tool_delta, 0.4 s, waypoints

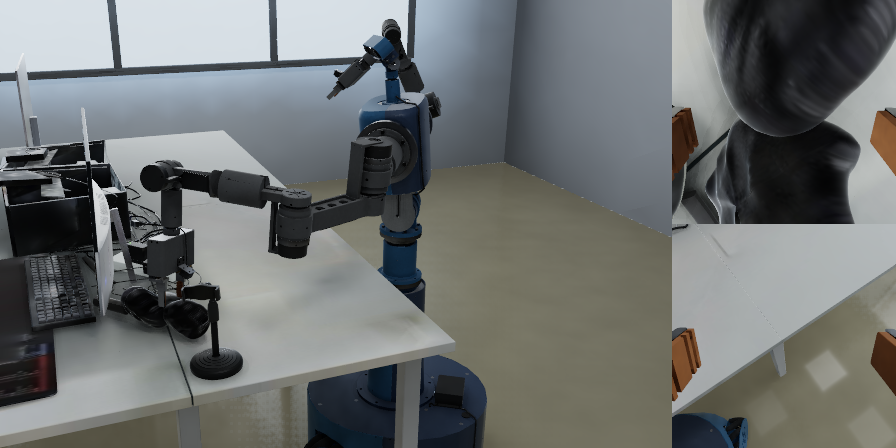R -10 438 2534, -69 70 15, 24 3 97, 68. L -383 730 1506, -5 99 -13, -34 -14 -93, 68. Base. Head 24 41. Camera 818, 0 34 94, 100 0 0

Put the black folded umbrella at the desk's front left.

R500500500500500500500 L500498530500500500500 B500500500 E499500
